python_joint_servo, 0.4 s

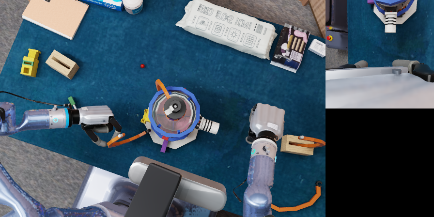R joints 94 -24 6 -121 -125 -33 106, 411 -212 308, -21 25 -95, 98 8 -20, 43, tips -23 75 135, -29 135 135, -29 84 76, -47 87 73, -63 88 64. L joints -44 -54 9 -96 123 58 -66, 241 165 190, -69 -66 -30, 72 -68 -14, 12, tips 32 90 130, 36 122 128, 36 85 76, 53 87 71, 71 91 66. Camera 214 -22 1363, 16 6 -99, 35 -94 0
right.servo_j([1.636, -0.416, 0.109, -2.110, -2.176, -0.578, 1.858])
right.gripper.move(0.043)
right.move_thumb(-0.023, 0.075, 0.135)
right.move_index(-0.029, 0.135, 0.135)
right.move_middle(-0.029, 0.084, 0.076)
right.move_ring(-0.047, 0.087, 0.073)
right.move_little(-0.063, 0.088, 0.064)
left.servo_j([-0.760, -0.943, 0.153, -1.675, 2.149, 1.017, -1.158])
left.gripper.move(0.012)
left.move_thumb(0.032, 0.090, 0.130)
left.move_index(0.036, 0.122, 0.128)
left.move_middle(0.036, 0.085, 0.076)
left.move_ring(0.053, 0.087, 0.071)
left.move_little(0.071, 0.091, 0.066)

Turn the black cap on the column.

right.servo_j([1.637, -0.417, 0.109, -2.109, -2.174, -0.578, 1.857])
right.gripper.move(0.048)
left.servo_j([-0.800, -0.950, 0.134, -1.679, 2.120, 0.980, -1.175])
left.gripper.move(0.000)
left.move_thumb(0.032, 0.090, 0.131)
